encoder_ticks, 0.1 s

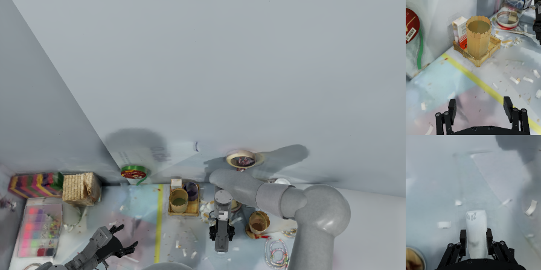R joints 89 17 -131 -78 16 -42 61, 283 -96 48, -50 0 -87, 1 100 0, 28. L joints -76 105 127 -129 -50 -6 -8, 279 224 149, 59 -59 -56, -71 -71 0, 70. Camera 71 -50 1278, 46 2 -89, 1 -100 -2
3059,2246,563,1157,2233,1573,2744,28,1181,3237,3497,577,1483,1975,1960,70

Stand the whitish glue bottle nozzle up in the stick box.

3066,2335,577,1078,2286,1722,2712,0,1181,3237,3497,577,1483,1975,1960,70
